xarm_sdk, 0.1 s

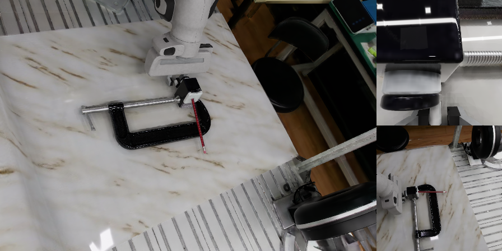R 432 74 18, 38 -4 -92, -11 -99 0, 17. Camera 811 -410 773, -25 51 -82, 40 83 39
arm.set_servo_cartesian([432.3, 74.4, 17.8, -179.9, -22.6, -6.2])
arm.set_gripper_position(180)

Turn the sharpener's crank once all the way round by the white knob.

arm.set_servo_cartesian([431.4, 65.9, 19.9, -179.9, -22.6, -5.7])
arm.set_gripper_position(95)
